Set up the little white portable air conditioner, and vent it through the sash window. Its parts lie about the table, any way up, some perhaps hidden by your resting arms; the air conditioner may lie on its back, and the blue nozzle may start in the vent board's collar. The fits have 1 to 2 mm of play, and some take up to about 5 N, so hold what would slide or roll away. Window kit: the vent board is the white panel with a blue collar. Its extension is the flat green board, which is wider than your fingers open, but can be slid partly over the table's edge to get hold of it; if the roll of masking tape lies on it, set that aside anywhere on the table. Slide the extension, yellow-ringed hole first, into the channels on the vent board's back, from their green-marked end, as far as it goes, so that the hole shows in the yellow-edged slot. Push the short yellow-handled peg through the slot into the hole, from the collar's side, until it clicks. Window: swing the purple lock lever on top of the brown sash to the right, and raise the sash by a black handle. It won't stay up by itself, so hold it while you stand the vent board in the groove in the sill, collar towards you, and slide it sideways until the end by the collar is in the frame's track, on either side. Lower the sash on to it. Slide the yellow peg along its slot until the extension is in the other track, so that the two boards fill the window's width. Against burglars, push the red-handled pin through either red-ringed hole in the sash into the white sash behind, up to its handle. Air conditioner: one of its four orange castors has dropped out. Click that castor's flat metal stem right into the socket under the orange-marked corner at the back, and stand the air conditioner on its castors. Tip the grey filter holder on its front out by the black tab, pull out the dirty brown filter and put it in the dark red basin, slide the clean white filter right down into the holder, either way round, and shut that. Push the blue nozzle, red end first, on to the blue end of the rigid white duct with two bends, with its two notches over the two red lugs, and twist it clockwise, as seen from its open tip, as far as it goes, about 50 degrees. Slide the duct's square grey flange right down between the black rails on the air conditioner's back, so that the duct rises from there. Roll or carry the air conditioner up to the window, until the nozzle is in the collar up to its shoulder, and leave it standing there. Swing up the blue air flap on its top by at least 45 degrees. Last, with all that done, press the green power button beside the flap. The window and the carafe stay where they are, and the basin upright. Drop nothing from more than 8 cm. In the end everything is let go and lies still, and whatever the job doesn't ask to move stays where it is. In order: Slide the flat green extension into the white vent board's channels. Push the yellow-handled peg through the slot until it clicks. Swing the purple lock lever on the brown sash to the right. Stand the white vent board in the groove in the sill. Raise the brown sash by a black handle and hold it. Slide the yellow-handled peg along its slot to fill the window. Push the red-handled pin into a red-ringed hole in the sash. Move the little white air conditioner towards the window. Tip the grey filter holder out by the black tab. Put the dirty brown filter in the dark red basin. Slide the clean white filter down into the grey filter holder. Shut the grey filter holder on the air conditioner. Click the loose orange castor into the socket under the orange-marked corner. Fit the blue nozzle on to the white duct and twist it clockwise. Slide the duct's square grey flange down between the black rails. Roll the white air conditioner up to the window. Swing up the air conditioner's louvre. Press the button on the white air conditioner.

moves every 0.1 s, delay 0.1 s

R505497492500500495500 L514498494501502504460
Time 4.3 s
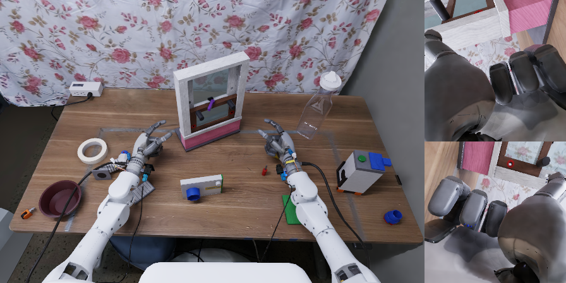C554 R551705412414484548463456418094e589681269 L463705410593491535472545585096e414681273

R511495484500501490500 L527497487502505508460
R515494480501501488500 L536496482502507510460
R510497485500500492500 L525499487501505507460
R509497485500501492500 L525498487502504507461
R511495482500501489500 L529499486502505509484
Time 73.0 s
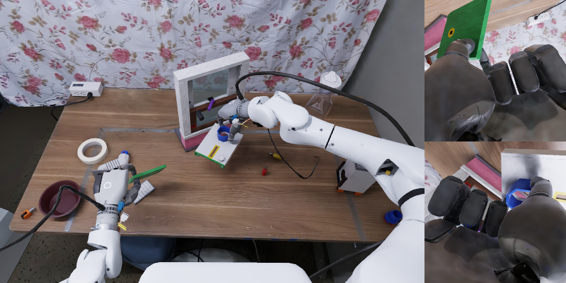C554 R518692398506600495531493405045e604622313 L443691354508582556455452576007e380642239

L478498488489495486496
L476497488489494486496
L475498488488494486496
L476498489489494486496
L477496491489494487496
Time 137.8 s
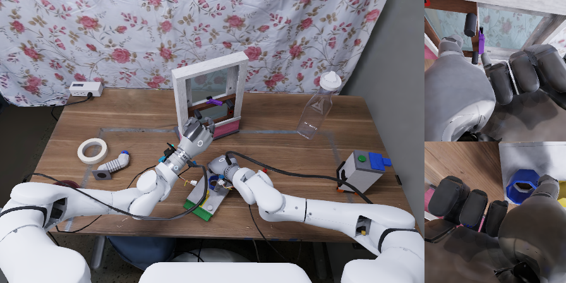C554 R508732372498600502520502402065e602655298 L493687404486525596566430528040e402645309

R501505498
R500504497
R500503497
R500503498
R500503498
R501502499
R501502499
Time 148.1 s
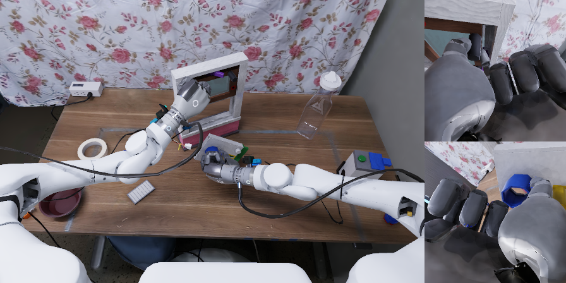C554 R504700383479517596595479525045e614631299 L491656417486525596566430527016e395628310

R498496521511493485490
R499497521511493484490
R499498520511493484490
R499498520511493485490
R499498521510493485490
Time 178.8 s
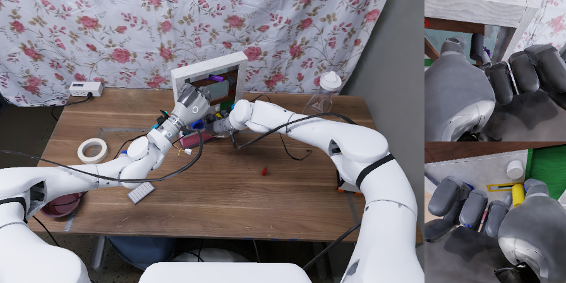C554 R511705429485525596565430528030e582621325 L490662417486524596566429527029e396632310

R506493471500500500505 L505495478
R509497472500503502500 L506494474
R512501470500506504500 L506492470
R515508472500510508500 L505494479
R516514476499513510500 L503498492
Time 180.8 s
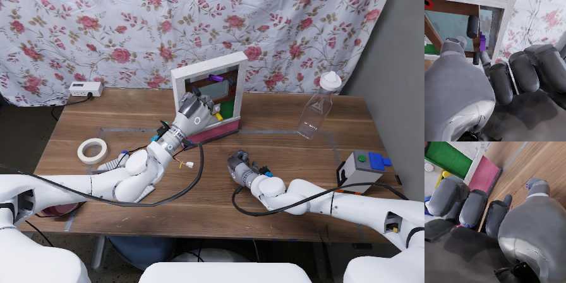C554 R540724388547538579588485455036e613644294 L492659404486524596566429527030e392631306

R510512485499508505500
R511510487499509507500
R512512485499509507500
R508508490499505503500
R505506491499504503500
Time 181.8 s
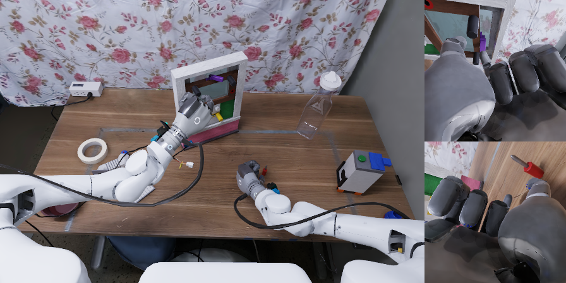C554 R547731379556548567577498436036e615649286 L492659404486524596566429527030e392631306

R506505493500504502500
R505504496
R502502498
hold
hold
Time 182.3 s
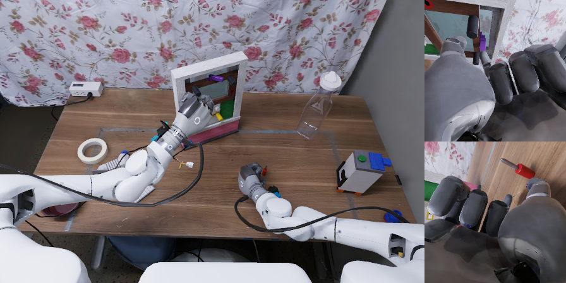C554 R548733377558550565574500433036e615650285 L492659404486524596566429527030e392631306

hold
R507506507500501500500
R512511513500502500500
R514513515
R508509509499502500500
R507507507
R505506507
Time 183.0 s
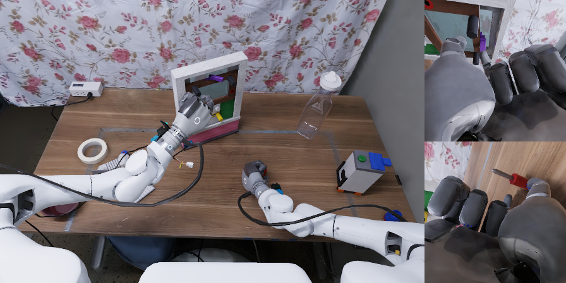C554 R553737382559550563573500431036e614651286 L492659404486524596566429527030e392631306

R507505507
R505504506
R504503505
R504503505
R504504505
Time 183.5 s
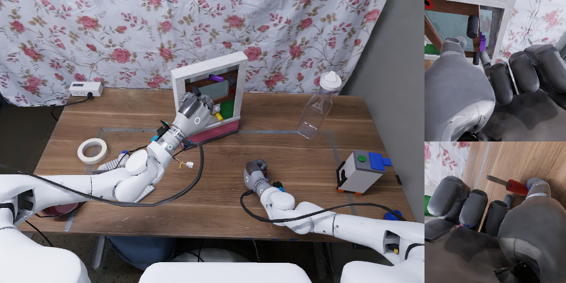C554 R555739385560550563573500431036e613651286 L492659404486524596566429527030e392631306

R505504506
R503503504
R503502501
R502502499
R502502499
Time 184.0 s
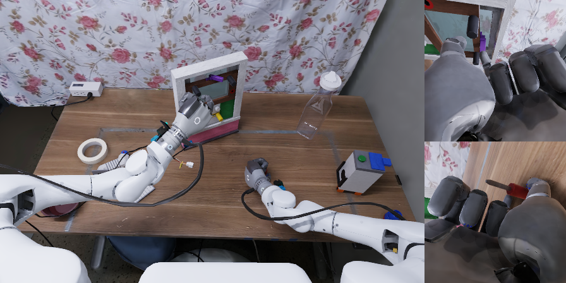C554 R556740387559550563573501431036e613652287 L492659404486524596566429527030e392631306

R502502499
R502502499
R502502499
R502502499
R501502499
R501502499500500500463
R501503499500500500463
R499503499500500500491
R497502499500500500495
R497502499500499500495
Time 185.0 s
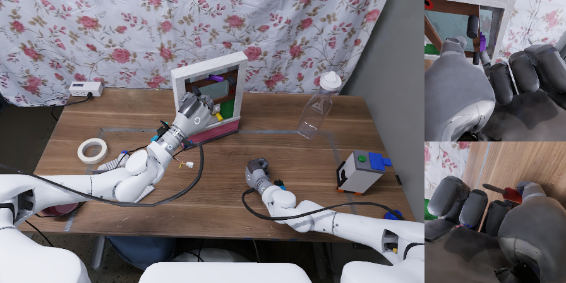C554 R557740387560550563572501431009e613652287 L492659404486524596566429527030e392631306

R498502499500499500495
R498502498
R499502498
R499502498
R499502498
R499502498
R499502498
R499502499
R499501499
R499487499
R498472498
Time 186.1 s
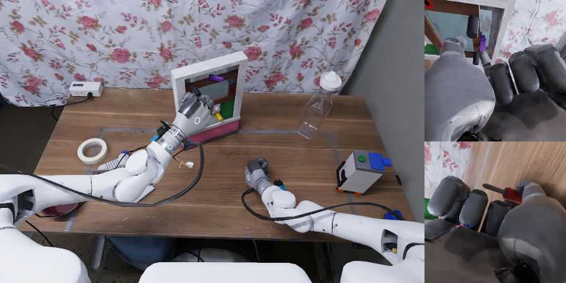C554 R556740387559550563573500431009e613651287 L492659404486524596566429527030e392631306

R493469499497500504495
R487471503495501508495
R480479502492500511495
R475484500490500512495
R475486500489500513495
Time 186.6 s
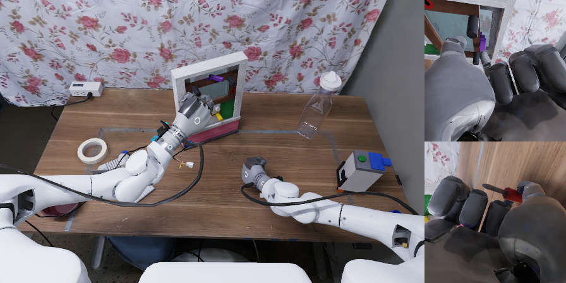C554 R550734382553566554572499431009e616646287 L492659404486524596566429527030e392631306

R475487501489500513495
R476487501490501513495
R476488501490501513495
R475489501489500513495
R476490502489500513495
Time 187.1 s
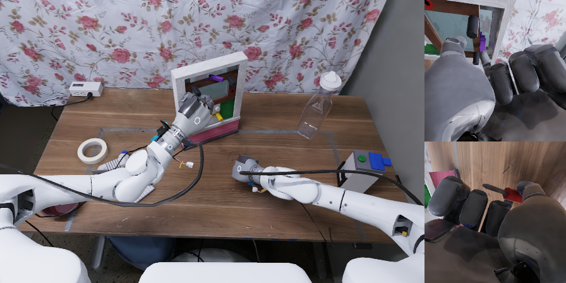C554 R536733376534587534572499431008e615642291 L492659404486524596566429527030e392631306

R477490502490501512495e494502508
R477491501489501512495e493504508
R475493499489501513495
R476494499489501513495
R477495499488501513495
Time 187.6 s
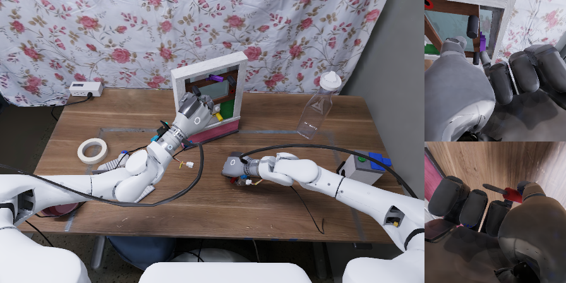C554 R523732372512599512572500430008e612644295 L492659404486524596566429527030e392631306

R477495499488501513495
R477494501489501512495
R477495500488501512495
R476495499488501513495
R477496499488501513495
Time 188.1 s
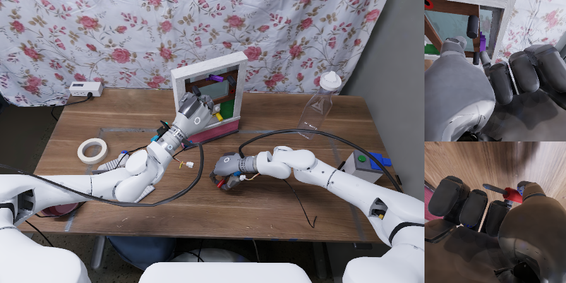C554 R510732367489599487571499430008e606647300 L492659404486524596566429527030e392631306

R477497498488501513495
R477499497488501513495
R480504497489501511495
R484509498491501508495
R491507500495501504495
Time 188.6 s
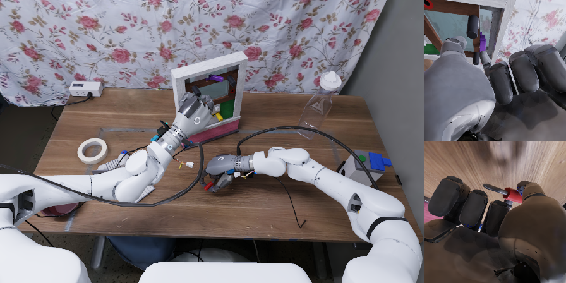C554 R498732363467589467571500429009e596653305 L492659404486524596566429527030e392631306

R497509502
R500509504
R501510503
R500508503
R500506504
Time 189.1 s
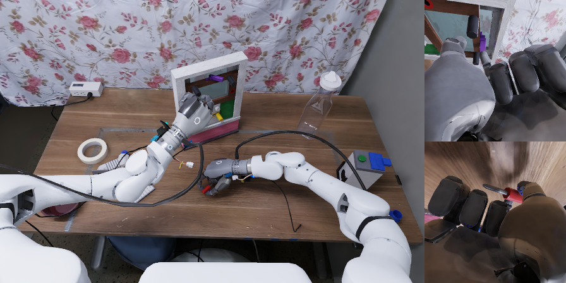C554 R497737363465587464570499429009e591656307 L492659404486524596566429527030e392631306

R500503504
R501503504
R501504503
R500506503
R500503503
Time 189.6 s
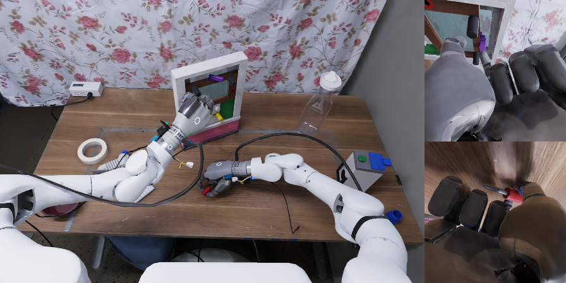C554 R497740363465586464570499429009e589657307 L492659404486524596566429527030e392631306

R500502503
R501501502
R501501502
R501502502
R501502502
R501501502
R501501502
R501502502
R501502502500500499519
R502502502500500499519
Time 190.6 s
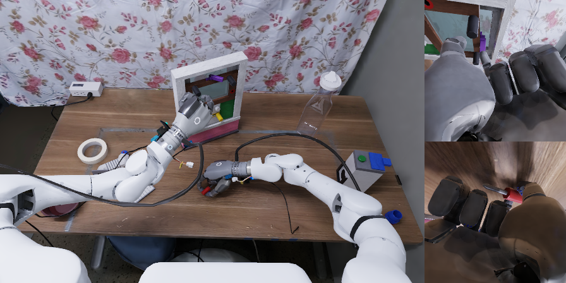C554 R497740363464586464570500429009e588657307 L492659404486524596566429527030e392631306

R502502502501500499513
R503503500
R503502499
R503502499
R503503499
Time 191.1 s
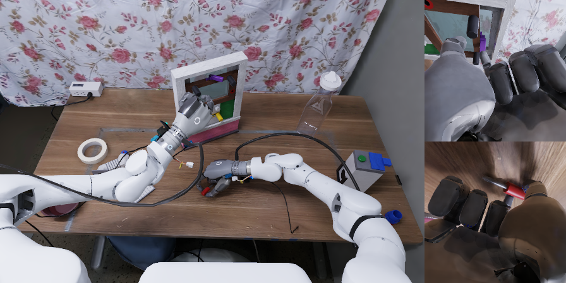C554 R496740364464586465570501429022e588657307 L492659404486524596566429527030e392631306

R503503499
R503502499
R502502499
R502502500
R502502500
R510486507499500499514
R517469514499500499514
R525464513504500497508
R527467509509500495500
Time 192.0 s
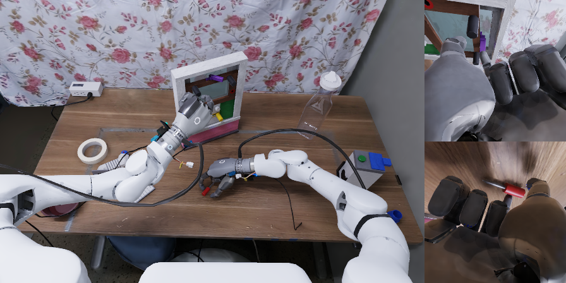C554 R501736364467587463571497429035e592654307 L492659404486524596566429527030e392631306

R531480496512500492500
R531488489513500490500
R523490488510500493500
R522492487510500493500
R526493487512500490500
